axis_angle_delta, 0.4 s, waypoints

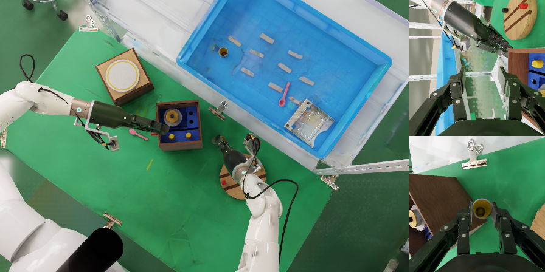R 540 -58 102, 30 53 -79, -3 -82 -57, 29. L 435 100 259, 40 -88 -26, -15 21 -97, 50. Camera 329 -141 1539, 13 10 -99, 60 -80 0

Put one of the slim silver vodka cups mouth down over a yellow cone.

right position: -2.6 -2.2 4.9; rotation: 0.67 0.54 -0.51 5.7; gripper: 1.6
left position: 0.0 0.1 0.2; rotation: 0.40 -0.88 -0.27 24.3; gripper: 4.9
